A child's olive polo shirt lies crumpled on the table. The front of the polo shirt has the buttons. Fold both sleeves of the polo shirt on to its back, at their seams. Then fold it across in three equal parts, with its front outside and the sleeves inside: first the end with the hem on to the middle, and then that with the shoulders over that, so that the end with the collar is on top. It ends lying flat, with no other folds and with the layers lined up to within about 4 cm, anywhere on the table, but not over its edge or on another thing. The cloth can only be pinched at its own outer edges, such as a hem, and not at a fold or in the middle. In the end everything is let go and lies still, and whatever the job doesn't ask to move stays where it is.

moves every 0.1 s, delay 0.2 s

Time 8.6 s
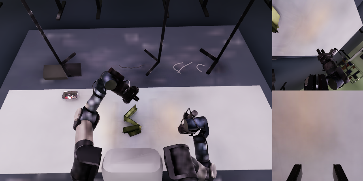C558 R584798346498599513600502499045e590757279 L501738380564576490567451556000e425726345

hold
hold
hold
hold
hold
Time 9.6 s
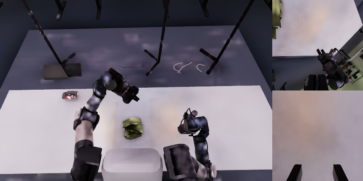C558 R584798346498599513600502499045e590757279 L501738380564576490567451556000e425726345

hold
hold
hold
hold
hold
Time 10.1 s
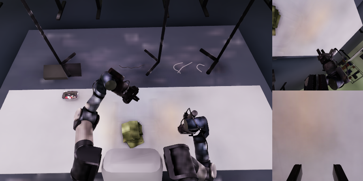C558 R584798346498599513600502499045e590757279 L501738380564576490567451556000e425726345

hold
hold
hold
hold
hold
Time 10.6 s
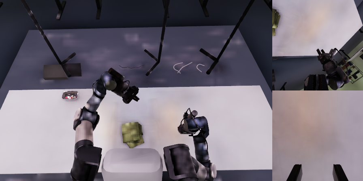C558 R584798346498599513600502499045e590757279 L501738380564576490567451556000e425727345

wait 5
L500511493501502504539
L500523487502504507539
L500540477504507511528
L501552470505510514509e490507495
L501558466505511516500e491505496
L498558468506510517500
L500557467506511516500
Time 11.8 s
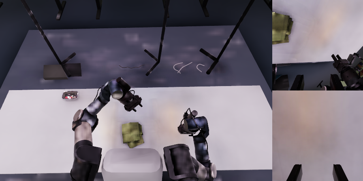C558 R584798346498599513600502499045e590757279 L502759369545589490582463543039e424731343

L501557466506511515500
L500557466505511515500e512510497
L500557465505511516500e516508498
L500554469506511516500
L502551469506511514500
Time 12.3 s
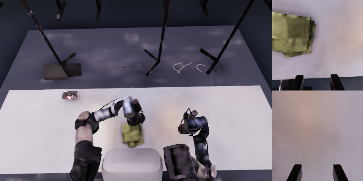C558 R584798346498599513600502499045e590757279 L501790353516599495596486523039e428737341

L500538477504507511500
L499526482502505508500
L500512493501502504500
L500504496e503496503
Le500494504
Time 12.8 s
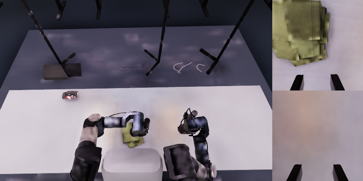C558 R584798346498599513600502499045e590757279 L502807342499600500599501510039e437742339

hold
hold
hold
L501510503506500500500
L502521504511499501500
L502531500514499502500
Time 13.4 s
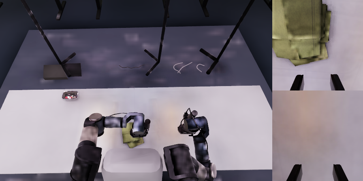C558 R584798346498599513600502499045e590757279 L502808344499600504599501511039e438742338

L502536502516499502500
L501532499509500501500
L500527497
L499515499
L499505498
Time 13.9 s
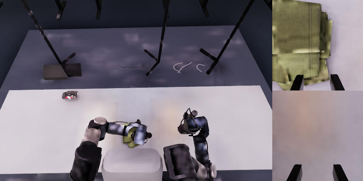C558 R584798346498599513600502499045e590757279 L503823345496597523599501513039e441747335

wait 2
L501501499
L501502499
L500503499
L500503500
L500503500
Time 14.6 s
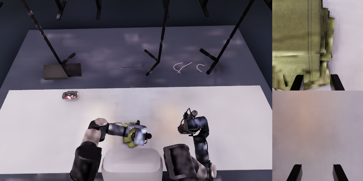C558 R584798346498599513600502499045e590757279 L503825345496597523599501513039e441748334

L500503500
L500503499
L500503499
L500503499
L500503500
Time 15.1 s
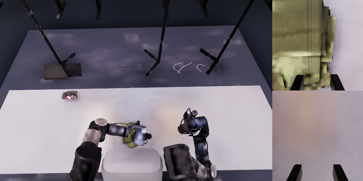C558 R584798346498599513600502499045e590757279 L503826345496597523599501513039e441748333

L500503500
L500503500
L500503499
L500503499
L499503500
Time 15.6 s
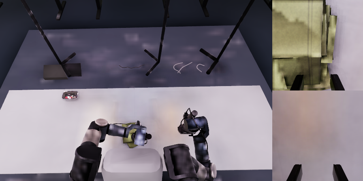C558 R584798346498599513600502499045e590757279 L503828345496597523599501513039e442749333

L499503500
L499503500
L500500500
hold
hold
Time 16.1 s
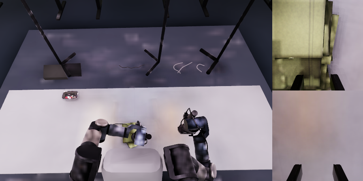C558 R584798346498599513600502499045e590757279 L503828345496597523599501513039e442749333

hold
hold
L500500501500500500462
L500500501500500500462
L500500501500500500476
L500501500500500500489
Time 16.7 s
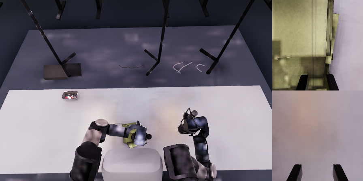C558 R584798346498599513600502499045e590757279 L503828345496597523599501513012e442749333

L500501500500500500489
L500500500500500500489
hold
hold
hold
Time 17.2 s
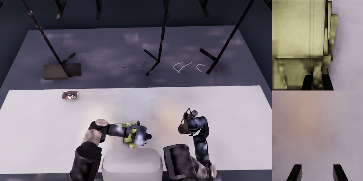C558 R584798346498599513600502499045e590757279 L503828345496597523599501513012e442748333

hold
L501488502500500499490
L501475505499499499490
L503462511499498498490
L504455513499498497490
L506452515496496495490
L506453516494494492490
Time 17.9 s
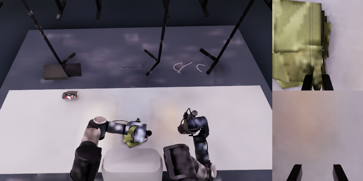C558 R584798346498599513600502499045e590757279 L503815347498598521599499514012e439744337

L506453518494494491490
L506453518494494492490
L507453519494494491490
L507453519494494490490
L506454519494493490490
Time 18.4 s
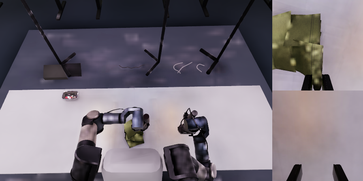C558 R584798346498599513600502499045e590757279 L507791355511599509596487525012e435735343

L506453519494493490490
L506453519494494490490e492476509
L506453519494494489490e493475509
L506454521494494488490
L507454520493494487490
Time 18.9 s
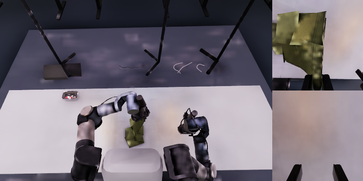C558 R584798346498599513600502499045e590757279 L510767364529596499589474538012e431726347

L507454521493493487490
L508454521494493486490
L508454521494494486490
L507454521493494486490
L508454522494494485490
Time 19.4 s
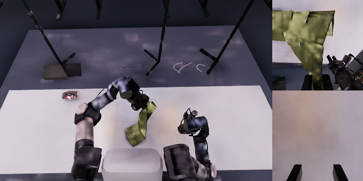C558 R584798346498599513600502499045e590757279 L513744374552585491575460552012e430718349

L508455521495494485490
L508454520495494485490
L508454520494495485490
L508454520495496487490
L508453519497496489490
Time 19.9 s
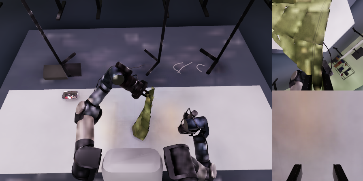C558 R584798346498599513600502499045e590757279 L517721385573567490557448564012e432711350

L508452518498497489490
L508454517497498489490
L506463513497498492490
L505470509499498494490
L503484505500499497490
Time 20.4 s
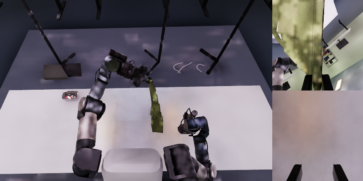C558 R584798346498599513600502499045e590757279 L520700394585553491543443570012e438701351

L502494501
hold
hold
hold
hold
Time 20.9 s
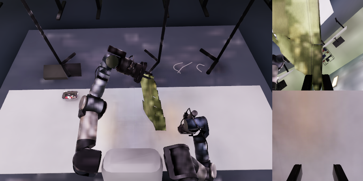C558 R584798346498599513600502499045e590757279 L521696395586551492541442570012e440698351

hold
hold
hold
hold
hold
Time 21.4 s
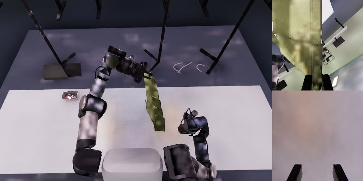C558 R584798346498599513600502499045e590757279 L521696395586551492541442570012e440697351

hold
hold
hold
hold
hold
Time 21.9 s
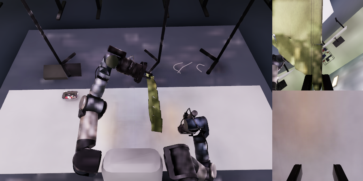C558 R584798346498599513600502499045e590757279 L521696395586550492541442570012e440697351

hold
hold
hold
hold
hold
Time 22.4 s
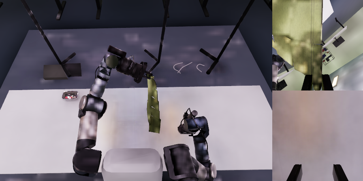C558 R584798346498599513600502499045e590757279 L521696395586550492541442570012e440697351

hold
hold
hold
hold
hold
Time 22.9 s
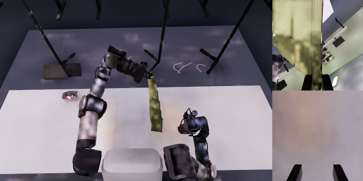C558 R584798346498599513600502499045e590757279 L521696395586550492541442570012e440697351

hold
hold
hold
hold
hold
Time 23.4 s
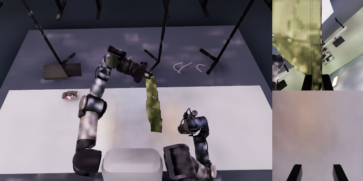C558 R584798346498599513600502499045e590757279 L521696395586550492541442570012e440697351

hold
hold
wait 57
L491506495
L482512490500501500490
L473519489499501500490
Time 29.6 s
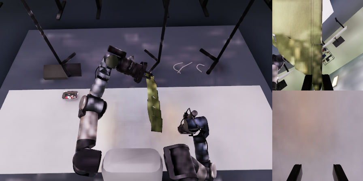C558 R584798346498599513600502499045e590757279 L520696394586550491541442570012e437700351

L471522487
L461529482499501500490
L453536476500502501490
L450541475502502502490
L451542475504502503490
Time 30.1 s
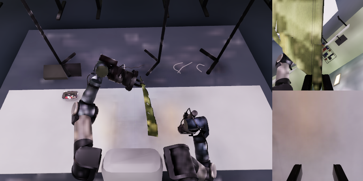C558 R584798346498599513600502499045e590757279 L503708384586551488544442568012e421715346

L450543475505501503490
L450542474505501503490
L450542474505501504490
L451542474505501504490
L451542473505501503490e459513449
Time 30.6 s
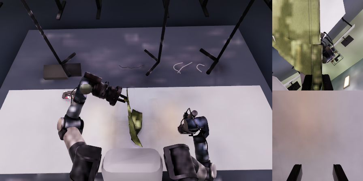C558 R584798346498599513600502499045e590757279 L481726371583555490549438561012e401730332

L450542473505501503490e462509446
L450542473505500504490
L451542472505501504490
L451542472505501504490
L451542472504500503490
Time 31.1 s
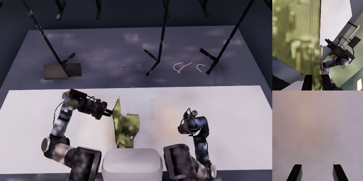C558 R584798346498599513600502499045e590757279 L454749356579561495555433550012e383737304

L452542472505501503490e489498446
L452543473505501503490e491494449
L451543472505500504490
L453544472505500503490
L454544472505500503490
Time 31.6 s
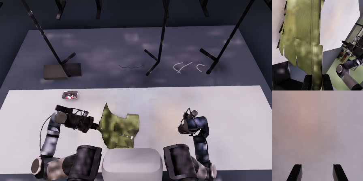C558 R584798346498599513600502499045e590757279 L429770342575566500561431539012e379738279

L454543472505500503490e500491471
L454543472505501503490e499489477
L453545471504501504490
L455545472505500503490
L456545472506501502490
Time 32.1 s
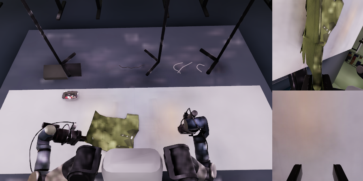C558 R584798346498599513600502499045e590757279 L405792328571570506566430528012e381738265

L458547474506501503490
L461548477506501503490e501506513
L476542486506500502490e501508515
L487535493504500502490
L496519498
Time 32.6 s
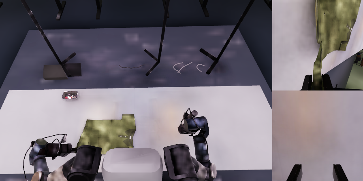C558 R584798346498599513600502499045e590757279 L386816316568572514570431517012e383741266

L499506499
hold
hold
hold
hold
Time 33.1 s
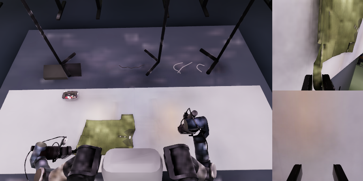C558 R584798346498599513600502499045e590757280 L385821315567572515570431516012e383743270

R492501503500507501493 L500500499500500500528
R484502506500514502493 L500500500500500500528
R471504511499523502500e504497515 L500500500500500500521
R462506515499531503500e503497522 L500500500500500500505
R458505517499533503500 L495488502
R457505517499534503500 L491476504
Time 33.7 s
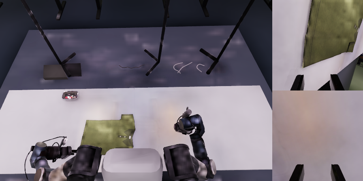C558 R574800350499599512593505464039e589757285 L385821315567572515571431516038e383742268

R456506516499534504500 L499474516498500512500
R457507516499534504500 L512479526496500522500
R457506516499534504500e486501531 L523479535495502529500
R457506516499534503500e483500531 L526481539494502532500e482471509
R457506517499534503500 L529482541495503531500e481476534
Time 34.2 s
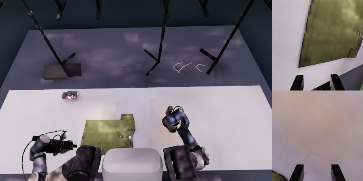C558 R551803358500600510548509413039e582759299 L387810326545589511586454522039e379735266

R456506517499534504500 L530482542495503530500
R456505516499535505500 L524484534496503523500
R457505516499535505500e466504519 L517488526498503515500
R456506516499534505500 L509495513499502507500
R456506516500534504500 L504497506
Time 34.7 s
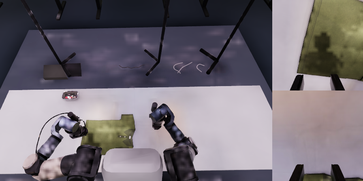C558 R529806366498600508482508402039e567761311 L398803344500600500597500523039e374728281

R455506515500535505500
R456506516499535506500e467495514
R457505516499535505500e470491516
R457505517500535504500
R457505515500533505500
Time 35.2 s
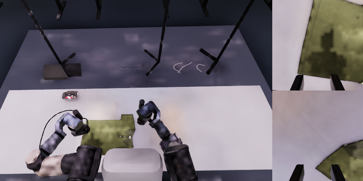C558 R509809374495599509429503430039e549761317 L399802345499600500598501521039e374728286

R460505514499531505500
R471503511499523503500e485487515
R481501508500514502500
R492501504500506501500
R497500501
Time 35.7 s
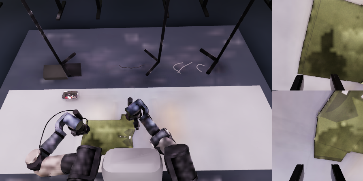C558 R490812381494599511402496479039e535756322 L399802345499600500598501521039e374728286

hold
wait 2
R501511504501500500500
R501522508503500500500
R503532509503500500500
R503536510503499500500e506496507
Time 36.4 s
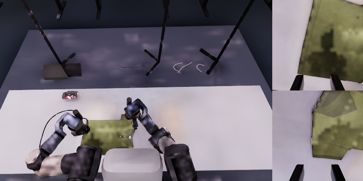C558 R489816383493599513402495480039e534755324 L399802345499600500598501521039e374728286

R503532506e505494509
R504526504
R501514501
R499503499
hold
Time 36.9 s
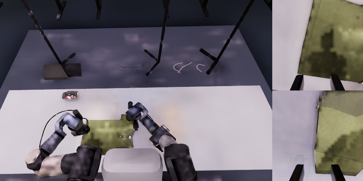C558 R490830386493598516402496479039e534754326 L399802345499600500598501521039e374728286

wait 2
R499501499
R500502500
R500503500
R500503499e506496507
R500503500e507495508
R504503502
